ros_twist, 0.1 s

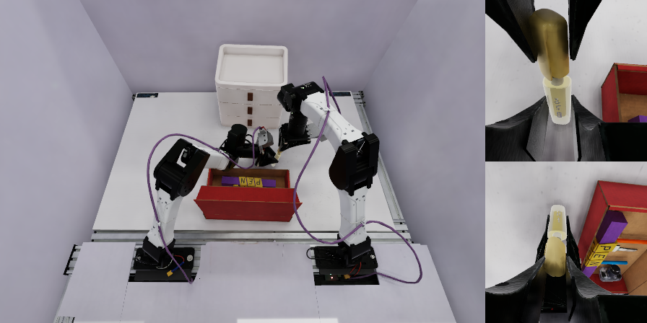R 369 -115 130, -5 -3 -100, -100 -5 5, 20. L 366 -96 56, 4 -98 -20, -100 -4 2, 24. Camera -117 27 853, 51 1 -86, 0 -100 -2

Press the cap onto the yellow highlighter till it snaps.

right_twist: {linear: {x: -0.017, y: -0.001, z: -0.059}, angular: {x: -0.07, y: 0.16, z: 0.06}}
right_gripper: {position: 0.004}
left_twist: {linear: {x: 0.000, y: 0.000, z: 0.000}, angular: {x: 0.00, y: 0.00, z: 0.00}}
left_gripper: {position: 0.000}
